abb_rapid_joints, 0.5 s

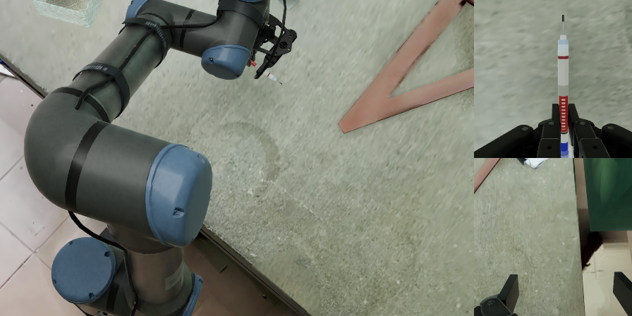R joints -73 -53 -113 -77 81 14, 371 -320 410, 47 -2 -88, -1 -100 2, 88. L joints -68 -105 -110 -54 89 -251, 550 324 91, 3 0 -100, -100 -4 -3, 10. Camera 85 -34 1262, 22 19 -96, 64 -77 0
T_ROB_R: MoveAbsJ [-73.1,-53.4,-112.6,-77.0,80.9,13.9], vmax, fine, tool0;
T_ROB_R: g_MoveTo 87.6;
T_ROB_L: MoveAbsJ [-68.5,-104.8,-109.9,-53.5,89.3,-251.2], vmax, fine, tool0;
T_ROB_L: g_MoveTo 9.6;

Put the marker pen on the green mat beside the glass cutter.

T_ROB_L: MoveAbsJ [-47.4,-85.6,-133.0,-43.1,82.3,-230.1], vmax, fine, tool0;
T_ROB_L: g_MoveTo 0.1;
